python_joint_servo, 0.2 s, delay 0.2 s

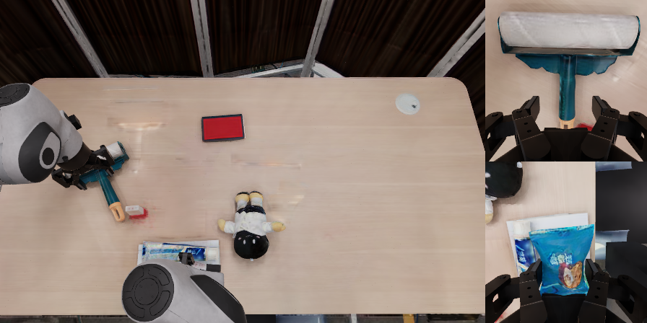R joints 13 -1 41 -152 -1 152 103, 253 96 122, 3 0 -100, -100 5 -3, 50. L joints 48 28 -35 -122 17 134 -74, 516 362 78, -15 -9 -98, 51 -86 0, 65. Camera 245 -23 901, 37 0 -93, 1 -100 0
right.servo_j([0.227, -0.020, 0.720, -2.646, -0.021, 2.645, 1.801])
right.gripper.move(0.050)
left.servo_j([0.837, 0.480, -0.608, -2.134, 0.305, 2.342, -1.299])
left.gripper.move(0.065)

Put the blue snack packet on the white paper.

right.servo_j([0.249, 0.194, 0.633, -2.644, -0.336, 2.781, 2.033])
